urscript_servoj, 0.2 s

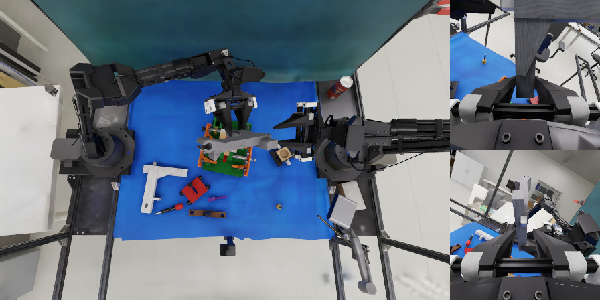R joints -10 -36 63 -30 -42 0, -6 -128 338, -16 97 17, 89 6 46, 30. L joints 25 33 -21 -73 98 79, 19 -26 278, -95 -20 -25, -28 87 40, 30. Camera -147 15 801, 21 -2 -98, 2 -100 2
servoj([-0.1751, -0.6343, 1.1014, -0.5227, -0.7319, -0.0037]) # right
rq_move(138) # right
servoj([0.4354, 0.5689, -0.3650, -1.2813, 1.7111, 1.3793]) # left
rq_move(136) # left

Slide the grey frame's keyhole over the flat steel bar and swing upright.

servoj([-0.1453, -0.5971, 1.0634, -0.4884, -0.7371, -0.0426]) # right
rq_move(135) # right
rq_move(255) # left
